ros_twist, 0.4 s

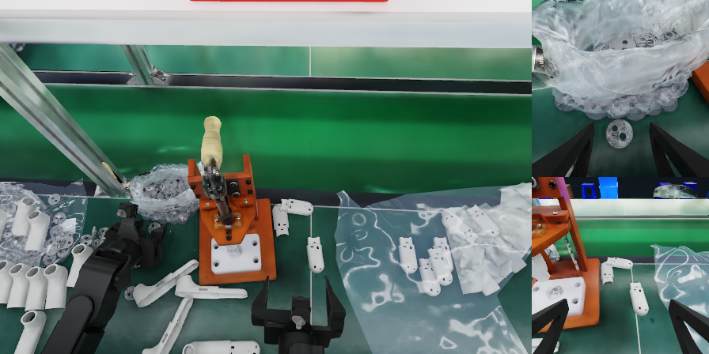R 442 -233 132, 93 -1 -36, -2 -100 0, 99. L 569 82 23, 74 -15 -66, -19 -98 0, 53. Camera 345 -206 764, 43 5 -90, 4 -100 -4

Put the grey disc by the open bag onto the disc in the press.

right_twist: {linear: {x: 0.000, y: 0.000, z: 0.000}, angular: {x: 0.00, y: 0.00, z: 0.00}}
right_gripper: {position: 0.099}
left_twist: {linear: {x: 0.003, y: 0.000, z: -0.020}, angular: {x: 0.00, y: 0.01, z: 0.01}}
left_gripper: {position: 0.053}
